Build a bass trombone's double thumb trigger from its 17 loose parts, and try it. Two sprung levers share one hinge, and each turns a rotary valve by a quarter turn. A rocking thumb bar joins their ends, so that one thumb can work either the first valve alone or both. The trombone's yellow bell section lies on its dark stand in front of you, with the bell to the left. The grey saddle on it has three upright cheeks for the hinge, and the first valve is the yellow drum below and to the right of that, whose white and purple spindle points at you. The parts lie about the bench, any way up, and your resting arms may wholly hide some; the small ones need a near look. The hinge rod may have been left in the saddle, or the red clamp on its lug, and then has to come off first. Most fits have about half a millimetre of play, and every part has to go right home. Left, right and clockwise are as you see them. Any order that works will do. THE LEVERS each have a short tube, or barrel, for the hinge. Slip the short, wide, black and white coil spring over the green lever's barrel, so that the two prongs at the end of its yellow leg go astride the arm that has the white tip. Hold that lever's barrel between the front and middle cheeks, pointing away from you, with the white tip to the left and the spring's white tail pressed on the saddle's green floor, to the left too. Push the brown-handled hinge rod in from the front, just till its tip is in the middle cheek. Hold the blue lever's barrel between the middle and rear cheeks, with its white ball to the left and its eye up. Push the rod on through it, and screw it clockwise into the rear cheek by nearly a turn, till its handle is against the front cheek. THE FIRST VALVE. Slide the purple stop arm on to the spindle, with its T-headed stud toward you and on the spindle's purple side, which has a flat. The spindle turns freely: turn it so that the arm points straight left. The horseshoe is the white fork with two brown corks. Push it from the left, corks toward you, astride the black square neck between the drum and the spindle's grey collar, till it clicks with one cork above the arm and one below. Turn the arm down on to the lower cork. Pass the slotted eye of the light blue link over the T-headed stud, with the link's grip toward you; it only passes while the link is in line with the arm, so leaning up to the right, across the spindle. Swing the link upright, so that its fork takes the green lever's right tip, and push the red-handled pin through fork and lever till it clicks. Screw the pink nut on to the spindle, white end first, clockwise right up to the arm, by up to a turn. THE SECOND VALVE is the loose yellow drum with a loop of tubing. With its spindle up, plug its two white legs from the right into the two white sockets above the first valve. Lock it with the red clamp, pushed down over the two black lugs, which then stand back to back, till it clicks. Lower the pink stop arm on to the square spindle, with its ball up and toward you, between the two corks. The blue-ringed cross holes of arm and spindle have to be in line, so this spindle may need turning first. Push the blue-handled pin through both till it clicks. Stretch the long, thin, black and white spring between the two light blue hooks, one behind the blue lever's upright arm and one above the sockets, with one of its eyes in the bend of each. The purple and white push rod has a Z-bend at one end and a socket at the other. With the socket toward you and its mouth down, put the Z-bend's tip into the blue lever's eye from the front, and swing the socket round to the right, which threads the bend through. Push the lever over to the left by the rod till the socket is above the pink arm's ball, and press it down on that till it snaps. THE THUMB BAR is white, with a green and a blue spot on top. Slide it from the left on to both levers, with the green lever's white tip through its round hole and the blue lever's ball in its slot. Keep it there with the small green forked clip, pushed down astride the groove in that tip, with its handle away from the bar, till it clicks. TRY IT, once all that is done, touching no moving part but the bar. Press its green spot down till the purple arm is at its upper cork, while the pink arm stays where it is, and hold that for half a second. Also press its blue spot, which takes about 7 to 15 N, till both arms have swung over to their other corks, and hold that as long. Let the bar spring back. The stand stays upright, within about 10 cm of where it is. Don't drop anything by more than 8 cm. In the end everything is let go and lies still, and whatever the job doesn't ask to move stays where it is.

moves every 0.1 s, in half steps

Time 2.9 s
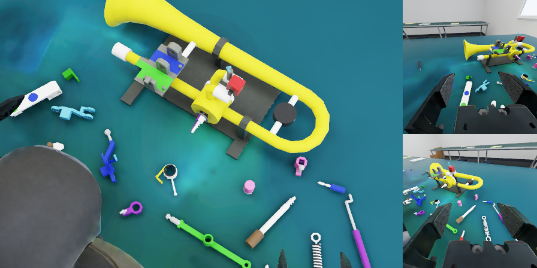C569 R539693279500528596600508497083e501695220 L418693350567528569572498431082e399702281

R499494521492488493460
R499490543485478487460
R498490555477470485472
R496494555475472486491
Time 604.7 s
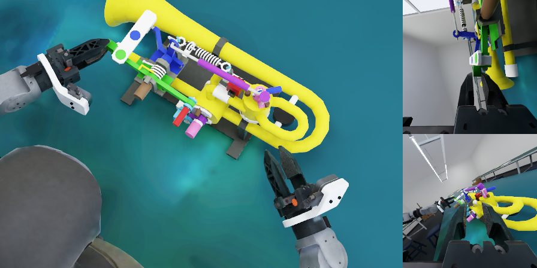C569 R527690318461484591577549541026e529682235 L460696367582509556486599504014e392679308

L499500503500500500510
L498500501500500500507
L498504501
hold
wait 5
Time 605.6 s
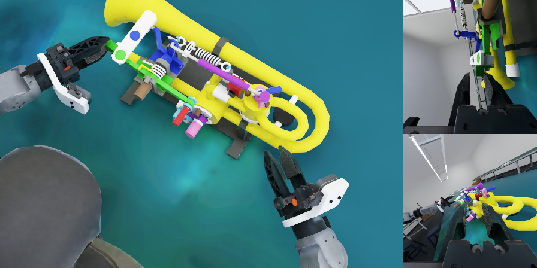C569 R527690318461484591577549541026e529682235 L460695367583509556486599505022e392678308

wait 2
L490498503
L482494504
L482492504
L485488501
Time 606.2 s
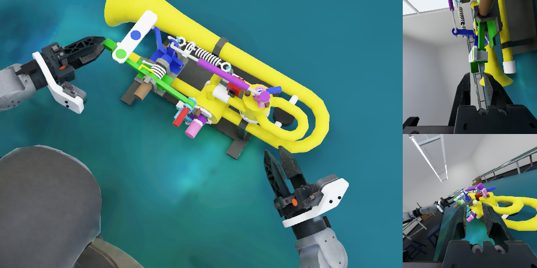C569 R527690318461484591577549541026e529682235 L458696367583511555485599504022e391677308

L484486499
L482484500
L484482499
L486482498
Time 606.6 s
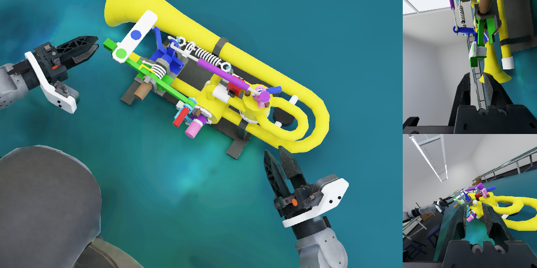C569 R527690318461484591577549541026e529682235 L455695367582511556484599504022e390675307

L488484499
L496486500
L498488501
L500490500
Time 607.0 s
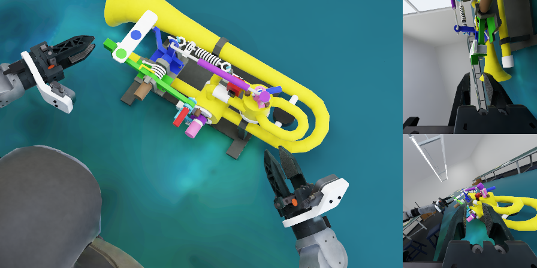C569 R527690318461484591577549541026e529682235 L454694367582511556485599504022e389674306

L500490500
L499490503
L499492503
L498496501
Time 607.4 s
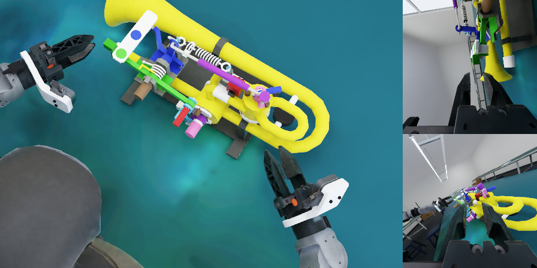C569 R527690318461484591577549541026e529682235 L454694367582510556486599504022e389674306

L500496500
hold
hold
hold
hold
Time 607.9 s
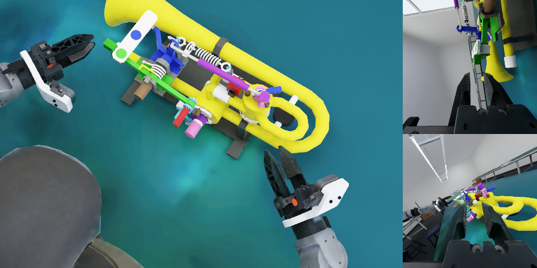C569 R527690318461484591577549541026e529682235 L454693366583509556486599505022e389673306

L499498480487494506478
L498494461474486515478
L504488453466482517491
L512480456466482513500
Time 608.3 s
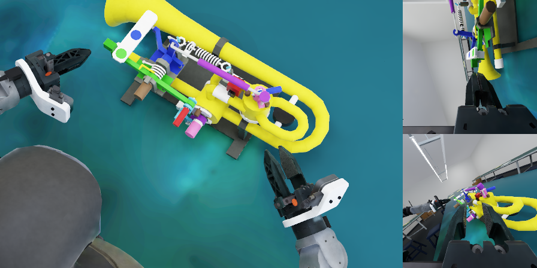C569 R527690318461484591577549541026e529682235 L453693360576526559476596488000e386665303

L514482466466482513500
L513484473465482515500
L516488483463480516500
L515492490464480518500
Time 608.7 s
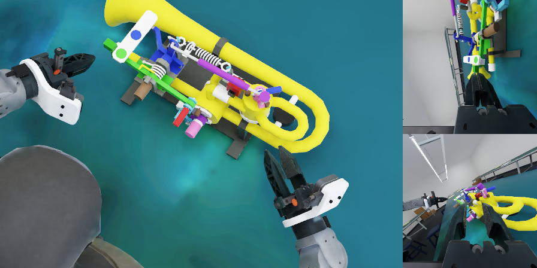C569 R527690318461484591577549541026e529682235 L457688356568544559470590467000e387657304

L516500496462480519500
L511516499456478524500
L513520509455478527500
L512520519458476528500
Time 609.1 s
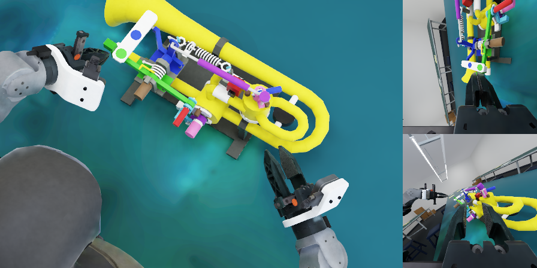C569 R527690318461484591577549541026e529682235 L463685355557563552465577446000e394664314

L510522529462476526500
L507522532467478523500
L509518531474482520500
L504512525484486513500
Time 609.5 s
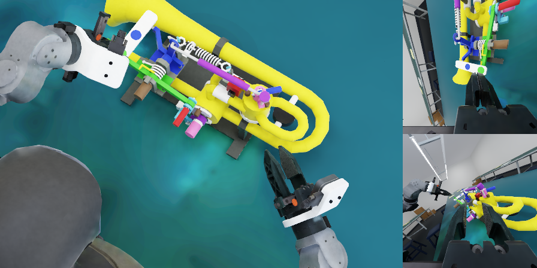C569 R527690318461484591577549541026e529682235 L466687359544578544462561430000e405664323

L500516518493492508500
L497518513498494505500
L503516510
L504516507
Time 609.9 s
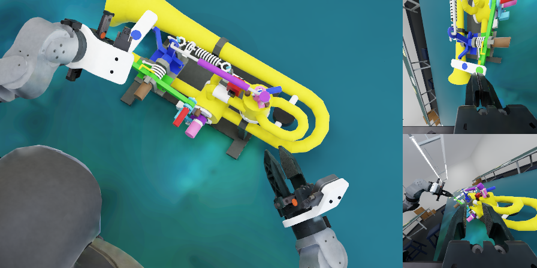C569 R527690318461484591577549541026e529682235 L466690360541581542463557427000e407664324

L504514507
L504512509501498502500
L504508509
L504504507
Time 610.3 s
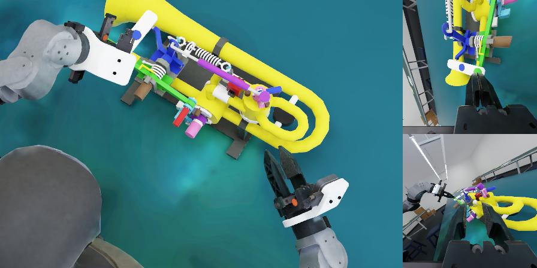C569 R527690318461484591577549541026e529682235 L466693361540582541463555425000e407665324

L504498507
L503498505
L503496505
L503496505
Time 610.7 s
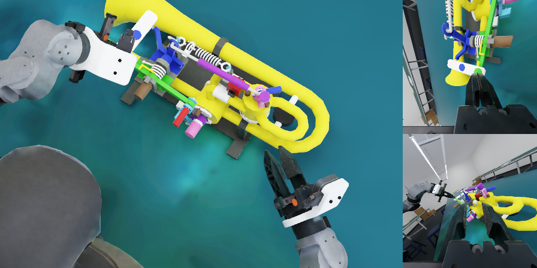C569 R527690318461484591577549541026e529682235 L466693361540582542463556426000e407665324

L503498505
L502496504
hold
hold
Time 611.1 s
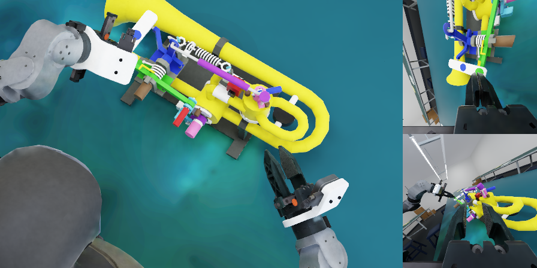C569 R527690318461484591577549541026e529682235 L466693362539581543463557426000e408665324

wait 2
L498510501
L496522500
L493532499
L489532496
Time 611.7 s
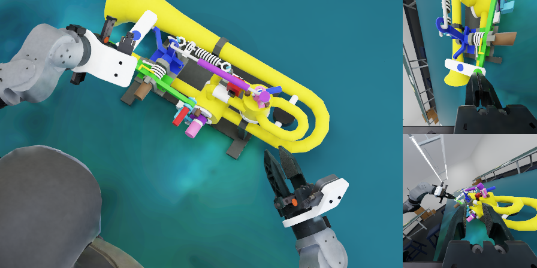C569 R527690318461484591577549541026e529682235 L465696362539581543464557426000e407667324

L488532495498502501500
L487534493
L488534490495502503500
L490530489494502501500
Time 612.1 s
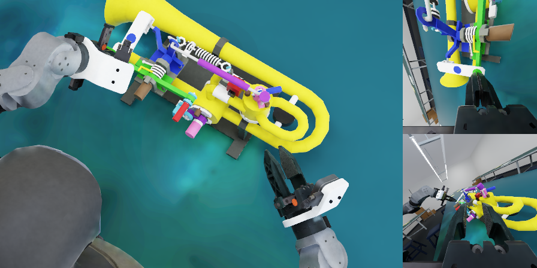C569 R527690318461484591577549541026e529682235 L464701362539581543463557427000e405669322

L493526490494500501500
L496520491
L496520491
L495524489495500503500
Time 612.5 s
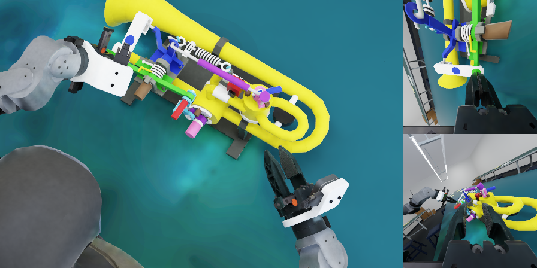C569 R527690318461484591577549541026e529682235 L463703361540581543463557426000e404670322

L494528487493502504500
L494528487493502504500
L494528487492500502500
L494526487490500503500
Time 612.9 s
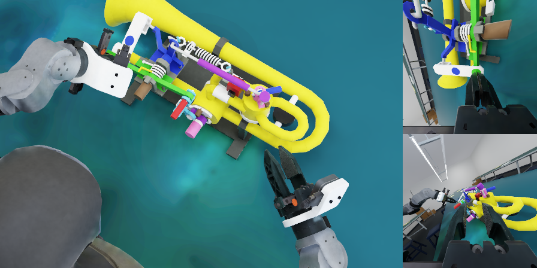C569 R527690318461484591577549541026e529682235 L463703361540580544464558427000e404670321

L494526487491500504500
L494526487491500504500
L494526487491500504500
L494526487491500504500
L493526486491502504500
L496526487491502504500
L496526487491500504500
L493526486491500504500
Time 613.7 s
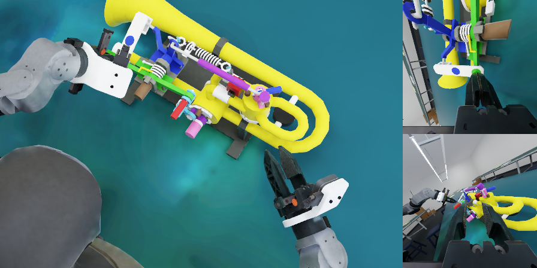C569 R527690318461484591577549541026e529682235 L463703361541580544463558427000e404670322

L493526486491500504500
L496526487490500503500
L494526487490500503500
L494526487491500504500
L496526487491500504500
L494526487491500504500
L498504492493500504500
L504484496495502503500
L508468498498500501500
L514458502
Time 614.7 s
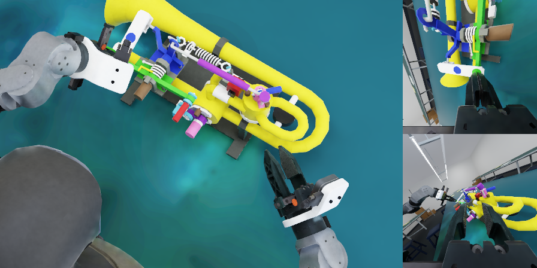C569 R527690318461484591577549541026e529682235 L464699362540581543463557427000e405668323

L514458502
L514460502
L520476521498498501500
L527492540498496501500
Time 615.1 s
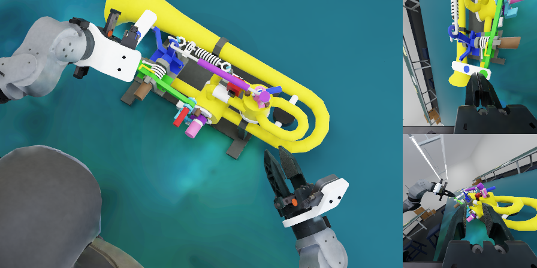C569 R527690318461484591577549541026e529682235 L469692364540580543463558427000e410665325

L522510547
L515518544
L504526525
L496532511498500501500
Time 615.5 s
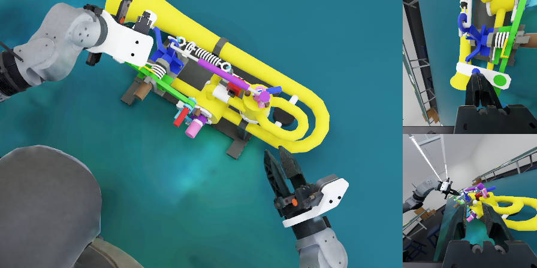C569 R527690318461484591577549541026e529682235 L471695370539581544464557426000e415666327

L491536500496500502500
L487544496491498504500
L484550490489500505500
L484556486487500506500
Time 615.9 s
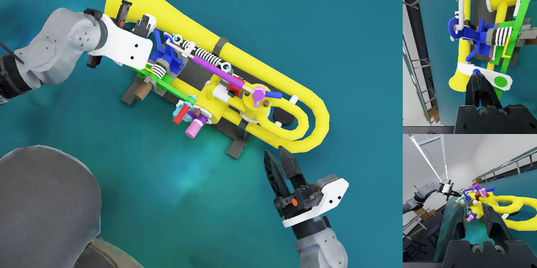C569 R527690318461484591577549541026e529682235 L471698371540580545465558427000e414668326

L486548485489500505500
L487546484487500506500
L487548482487500506500
L486550480486500507500
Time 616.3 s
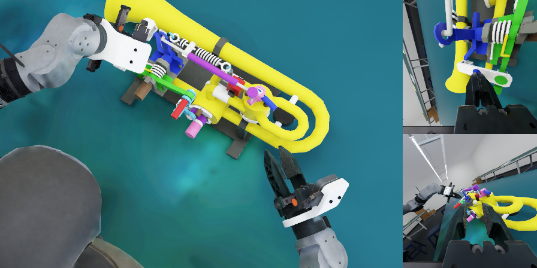C569 R527690318461484591577549541026e529682235 L470701371540580545465558427000e413669326

L487546479486500507500
L487548478484500508500
L486550476482500509500
L485554474482502509500
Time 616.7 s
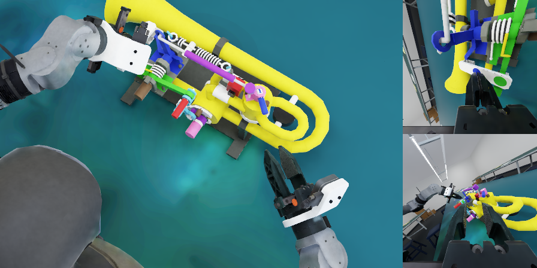C569 R527690318461484591577549541026e529682235 L470702371540580545465559427000e413670326

L485558474480502510500
L484558472480502510500
L484554472480500510500
L484552472479500508500
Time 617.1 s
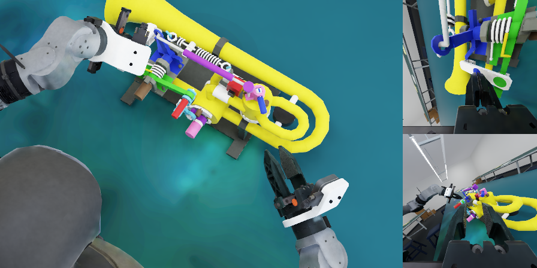C569 R527690318461484591577549541026e529682235 L470703372541579545465559428000e413670325

L484552472480500510500
L486552471480500510500
L484552472480500510500
L484552472480500510500
L484552472480500510500
L484552472480500510500
L484552472480500510500
L484552472480500510500
L484552472480500510500
L484552472480500510500
L484552472480500510500
L484554472480500510500
L484552472480500510500
L484552472480500510500
L482558469479500511500
L481564467477500512500
L480566465477500512500
L482564464477500512500
L483562466477500512500
L481562467477500512500
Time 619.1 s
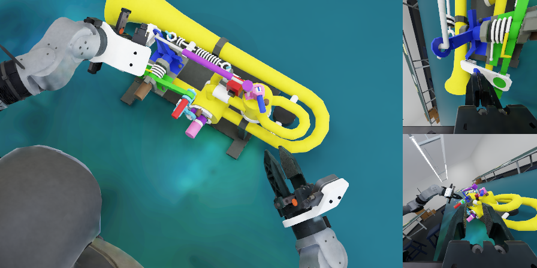C569 R527690318461484591577549541026e529682235 L470703372541579546465560428000e413671325

L480562465477500512500
L483560466477500512500
L483560466477500512500
L480562465477500512500
L480562465475500513500
L483560466477500512500
L480562465475500513500
L480562465475500513500
L482562464475500513500
L480562465475500513500
L480562465475500513500
L480562465475500513500
L480562465475500513500
L485544470479500511500
L488526477482500509500
L493508481486500507500
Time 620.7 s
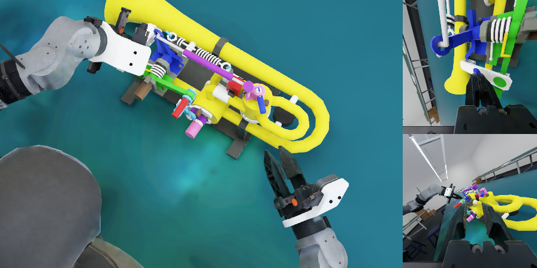C569 R527690318461484591577549541026e529682235 L470703371540580545464559427000e413670326

L496494487491500504500
L500484491495500503500
L505472497499500498500
L510466497
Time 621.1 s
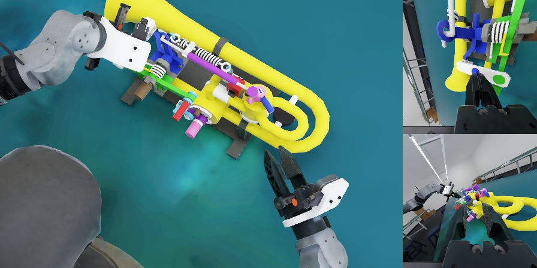C569 R527690318461484591577549541026e529682235 L470699371538582544464557426000e414668326

L513460498503500496500
L512456496
L508454494
L487452488
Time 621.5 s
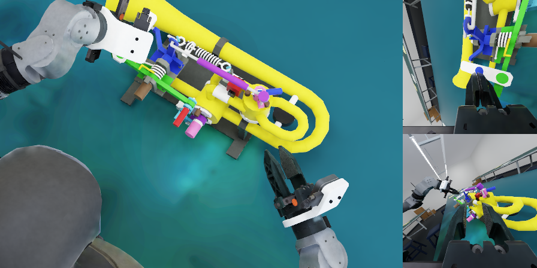C569 R527690318461484591577549541026e529682235 L471691371539581545464558427000e414664327

L467452483
L454458480
L458464479
L465472479
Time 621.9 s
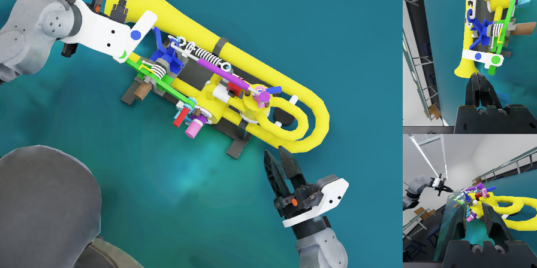C569 R527690318461484591577549541026e529682235 L463684369538580546466558426000e408660325

L481486485
L485488487
L483490488
L479490490
